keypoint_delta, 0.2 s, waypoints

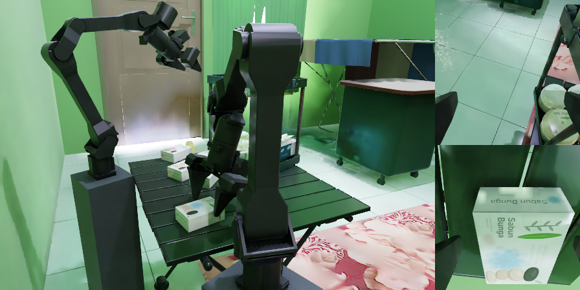R -25 335 609, -29 94 -19, 55 0 -83, 86. L -95 76 1095, 58 60 55, 69 -1 -72, 85. Camera 373, 0 31 95, 100 0 0

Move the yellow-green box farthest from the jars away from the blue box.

R511459508504500499504505510 L500500500500500500500500500
